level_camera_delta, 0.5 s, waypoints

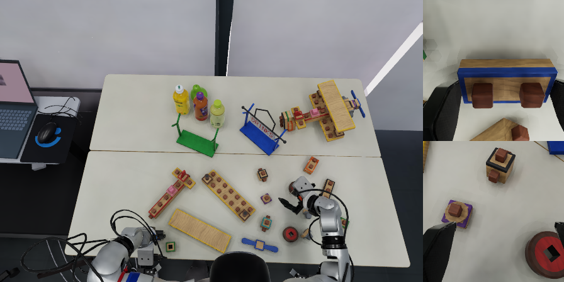R 259 971 281, -53 65 54, 72 1 69, 82. L -222 1033 140, 1 98 17, -100 1 3, 63. Camera 1048, -1 90 44, 100 2 0

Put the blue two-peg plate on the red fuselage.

R500500500500500500499 L463459484501475500486
